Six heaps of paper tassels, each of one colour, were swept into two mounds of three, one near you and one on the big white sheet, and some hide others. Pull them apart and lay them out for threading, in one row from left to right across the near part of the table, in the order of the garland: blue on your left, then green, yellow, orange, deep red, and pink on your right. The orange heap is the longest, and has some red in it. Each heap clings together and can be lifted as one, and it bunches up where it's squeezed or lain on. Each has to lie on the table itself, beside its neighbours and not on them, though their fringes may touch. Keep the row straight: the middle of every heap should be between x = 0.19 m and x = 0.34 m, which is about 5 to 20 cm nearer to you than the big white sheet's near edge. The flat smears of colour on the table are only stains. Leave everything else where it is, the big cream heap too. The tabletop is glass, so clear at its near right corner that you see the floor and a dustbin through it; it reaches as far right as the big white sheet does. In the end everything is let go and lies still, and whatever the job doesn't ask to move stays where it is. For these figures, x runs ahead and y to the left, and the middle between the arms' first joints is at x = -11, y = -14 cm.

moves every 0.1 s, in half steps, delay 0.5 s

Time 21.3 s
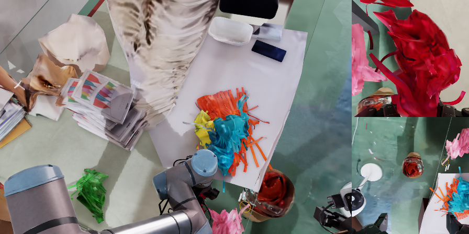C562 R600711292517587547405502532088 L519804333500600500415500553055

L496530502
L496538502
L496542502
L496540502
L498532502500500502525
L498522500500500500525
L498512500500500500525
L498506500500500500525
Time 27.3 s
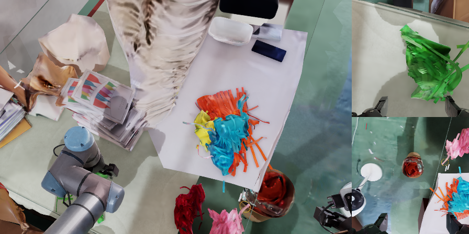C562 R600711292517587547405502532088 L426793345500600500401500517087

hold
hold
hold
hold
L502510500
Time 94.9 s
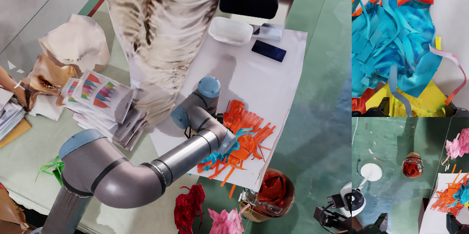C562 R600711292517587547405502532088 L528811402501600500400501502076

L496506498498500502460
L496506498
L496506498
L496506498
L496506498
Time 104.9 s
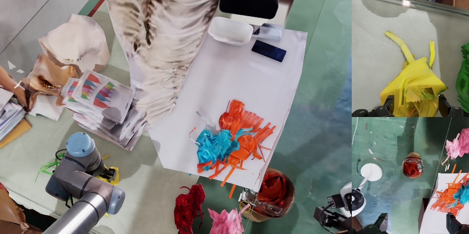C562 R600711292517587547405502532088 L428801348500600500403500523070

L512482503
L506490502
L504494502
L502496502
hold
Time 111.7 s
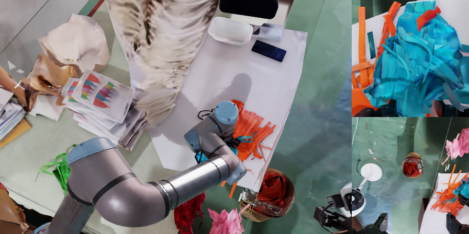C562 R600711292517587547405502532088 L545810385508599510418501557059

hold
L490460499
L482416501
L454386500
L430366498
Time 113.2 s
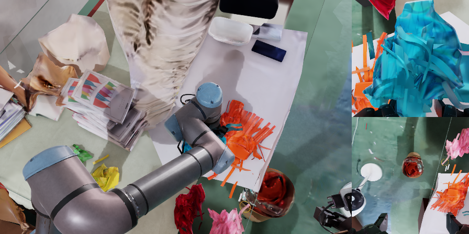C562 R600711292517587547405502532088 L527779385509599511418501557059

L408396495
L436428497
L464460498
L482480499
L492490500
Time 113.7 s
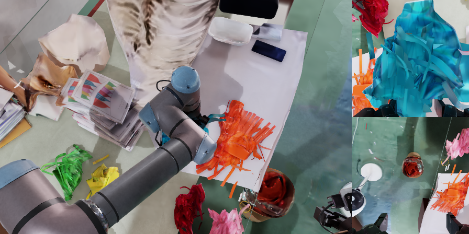C562 R600711292517587547405502532088 L509758384509599510418501557059

L496494500
hold
hold
hold
hold
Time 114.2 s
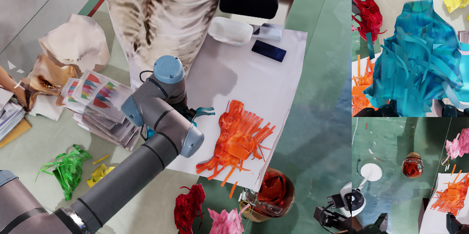C562 R600711292517587547405502532088 L501750384509599510418501557059

hold
L468514496498498504490
L387548478492494510490
L281592443481486517490
L295586444481488515490
L227616402473482517490
L290590415477486513490
L250612375471482515490
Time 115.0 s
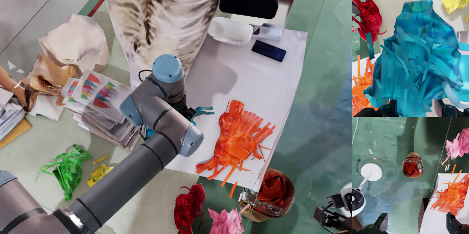C562 R600711292517587547405502532088 L499750383508599510417501556058

L313586399477486511490
L298596374475484511490
L330582383478486507490
L374562408484490505490
L419542436488494503490
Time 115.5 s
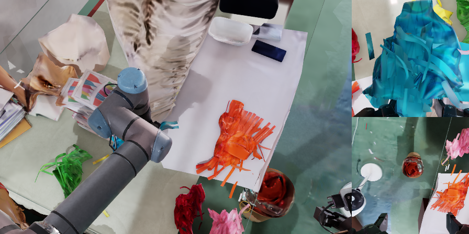C562 R600711292517587547405502532088 L461766371499600498413500549058

L456524464494496502490
L479512481
L491506490
L496504494
hold
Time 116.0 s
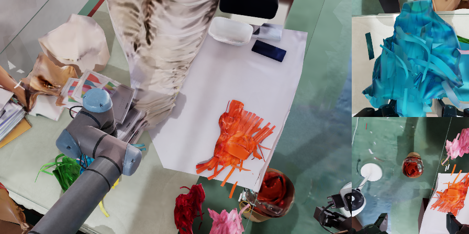C562 R600711292517587547405502532088 L439776357495599488410501543058

hold
hold
hold
hold
L487502515
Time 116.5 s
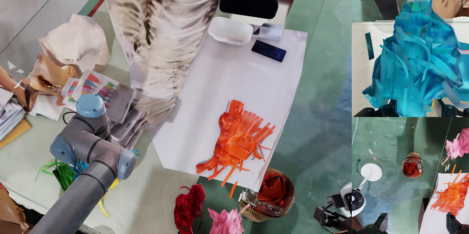C562 R600711292517587547405502532088 L436778354495599487410501543058

L449512550500498500490
L389528595500494500490
L315550635500492500490
L334546618500492500490
L273564627500490500490
L323552591500492500490
L269570591500490500490
L232584579500490500490
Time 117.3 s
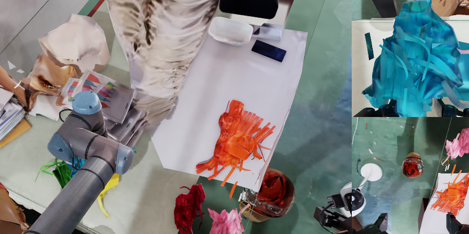C562 R600711292517587547405502532088 L425780364496599487409501541058

L277572559500492500490
L270576543500492500490
L313562525498494500490
L365546513
L414530506
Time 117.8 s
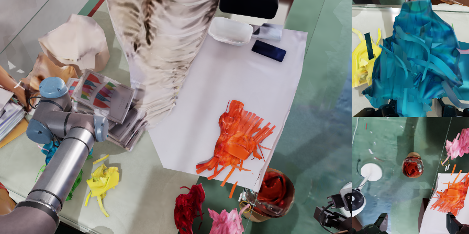C562 R600711292517587547405502532088 L397788378496599487407502537058

L452518502
L476510501
L488506501
L494502502
hold
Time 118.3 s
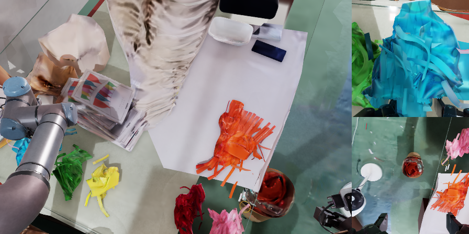C562 R600711292517587547405502532088 L369798383497599486406502533058

hold
L504498500
L504498498
L504500498
L504500498
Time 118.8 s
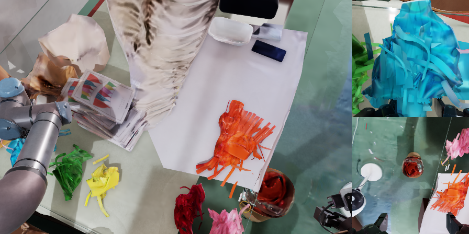C562 R600711292517587547405502532088 L365799384497599486406502533058

L504500498
L502498500
hold
hold
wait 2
L498512500
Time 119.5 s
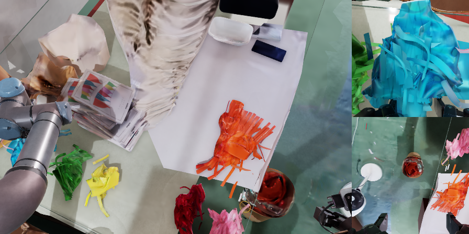C562 R600711292517587547405502532088 L366799383497599485406502533058

L498524500
L498536500
L500538498
L500544498
L500546498
L500550498500500502490
L500544498
L498544498
L500546498
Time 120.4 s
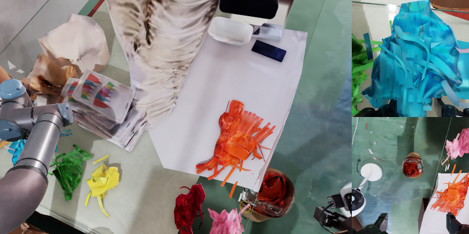C562 R600711292517587547405502532088 L366803384497599486406502533058

L500548498
L500544498
L500532498500500500525
L500522498500500500525
L500514498500500500525
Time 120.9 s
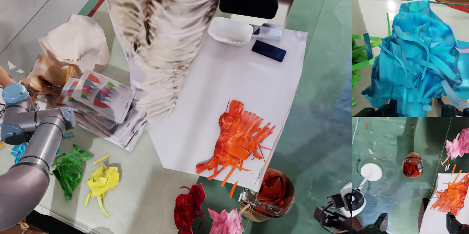C562 R600711292517587547405502532088 L366808384496599487406501533058

L500510498500500500525
L500508498500500500525
L500506498498500500510
L500504498
hold
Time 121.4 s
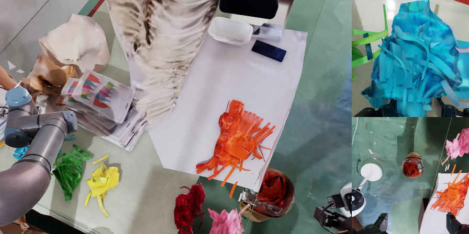C562 R600711292517587547405502532088 L366813384496599487406501533058

hold
hold
hold
hold
hold
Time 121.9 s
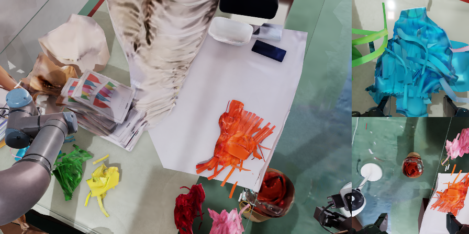C562 R600711292517587547405502532088 L366814383496599486406501533083

L502452508
L503404514
L533372512
L564352507
L592348501
L580384498
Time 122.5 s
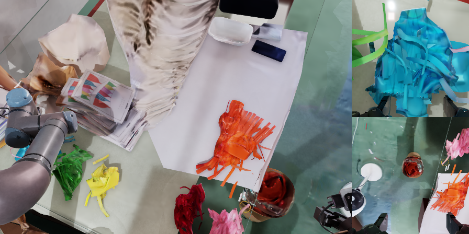C562 R600711292517587547405502532088 L366814384496599486406501533083

L590384497
L596384495
L608372493
L618362494
L594392495
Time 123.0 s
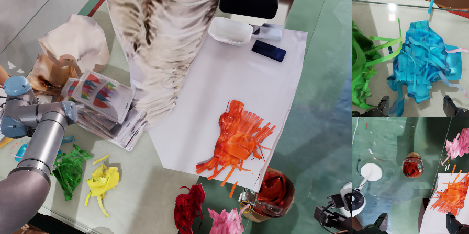C562 R600711292517587547405502532088 L373794385496599486406501533083

L596388493
L600386493
L610374494
L588398494
L562428495
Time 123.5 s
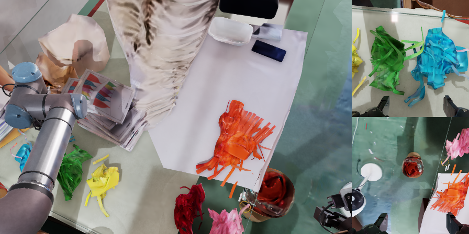C562 R600711292517587547405502532088 L388777384496599486406501533083

L536456496
L518478497
L510488499
L504494500
L502496500
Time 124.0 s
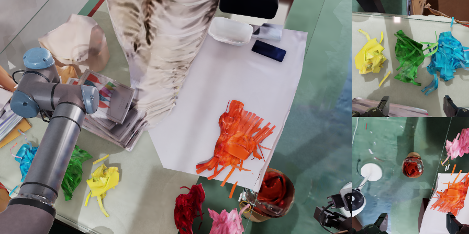C562 R600711292517587547405502532088 L402761384496599486406501533083

hold
hold
hold
hold
hold
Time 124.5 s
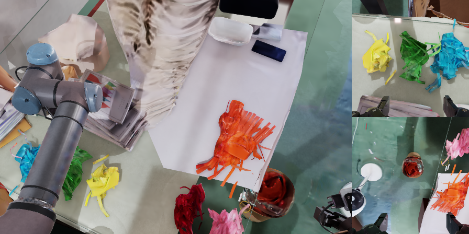C562 R600711292517587547405502532088 L405758383496599486406501533083

L516506509
L563520531502502502500
L635540559506502504500
L728566586508502504500
L703560574506502504500
L777580574508502504500
L716562551506502504500
L794584541510502504500
L731566526508502504500
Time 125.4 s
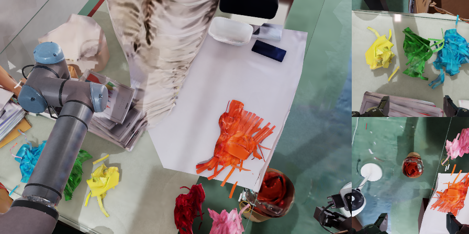C562 R600711292517587547405502532088 L415760388495599488406500534083

L814590506510502502500
L744572496508502502500
L820596466510504502500
L748576466506502500500
L808596431508504500500
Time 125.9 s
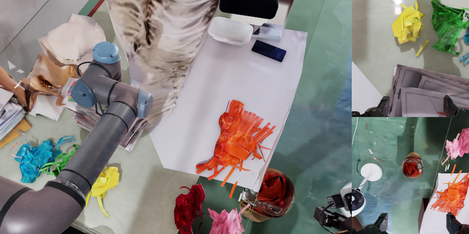C562 R600711292517587547405502532088 L452771398493599492406496534083

L735576440506502500500
L779592406508502498500
L708570420506502500500
L732580395506502498500
L720580385506502498500
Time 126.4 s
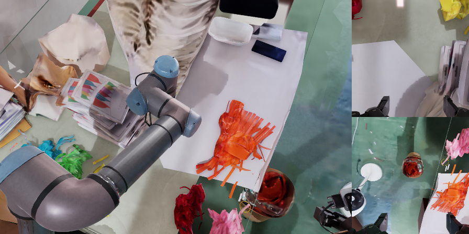C562 R600711292517587547405502532088 L494783395492600497407494535083

L671564406
L636552419
L585534448
L550522468
L527514483
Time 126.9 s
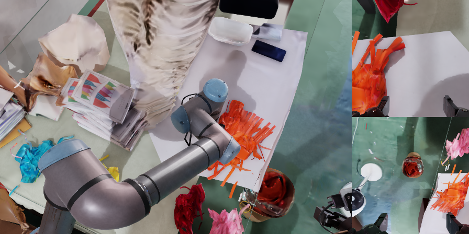C562 R600711292517587547405502532088 L530794382493600500407493536083

L512508491
L506506494
L504504498
L502504498
hold
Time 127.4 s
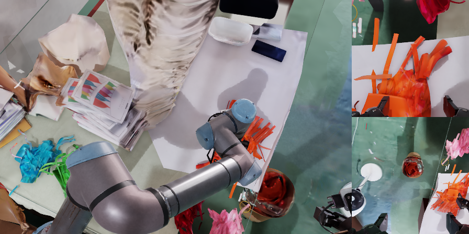C562 R600711292517587547405502532088 L547800373493600502407493537083

hold
hold
hold
hold
L498500500
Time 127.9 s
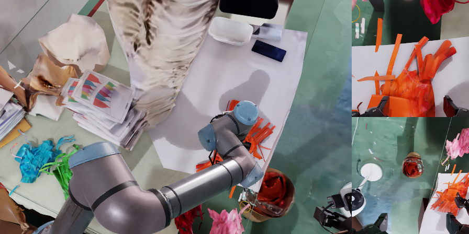C562 R600711292517587547405502532088 L547801372493600502407493537083

L498502500
L498504500
L498506500
L498508500
L498508500
L498510500
L498510502
L500510502
L500510502
L500510500
L498510500
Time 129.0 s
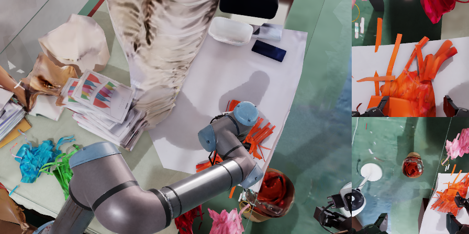C562 R600711292517587547405502532088 L547802372493600502407493537083

L498510500
L498510500
L498510500
L498510500
L498510500
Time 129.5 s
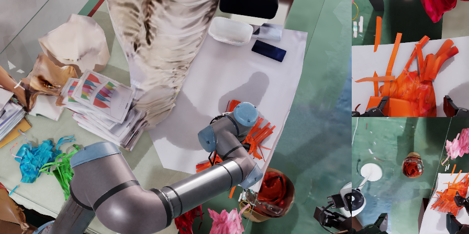C562 R600711292517587547405502532088 L547803372493600502407493537083

L498510500
L498510500
L498510500
L500510500
L500510500
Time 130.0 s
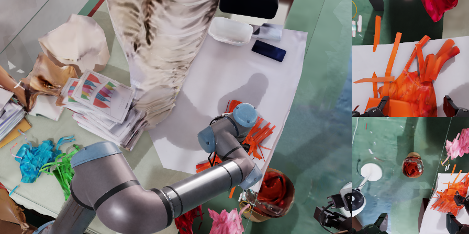C562 R600711292517587547405502532088 L547804372493600502407493537083

L500510500
L498510500
L498510500
L498510500
L498510500
